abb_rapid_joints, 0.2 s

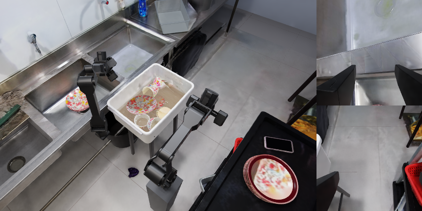R joints 0 69 74 -45 0 0, 350 -234 284, 76 -1 -65, -1 -100 0, 86. L joints 39 104 61 -1 -2 54, 365 538 79, 54 47 -70, -6 -80 -59, 42. Camera -224 -353 1062, 46 34 -82, 60 -80 0
T_ROB_R: MoveAbsJ [-0.5,69.4,73.8,-44.8,0.1,0.1], vmax, fine, tool0;
T_ROB_R: g_MoveTo 86.0;
T_ROB_L: MoveAbsJ [39.5,104.4,61.1,-1.0,-1.6,54.4], vmax, fine, tool0;
T_ROB_L: g_MoveTo 42.1;

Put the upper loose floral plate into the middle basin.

T_ROB_L: MoveAbsJ [28.6,93.0,65.3,-12.5,-1.9,41.7], vmax, fine, tool0;
T_ROB_L: g_MoveTo 42.6;
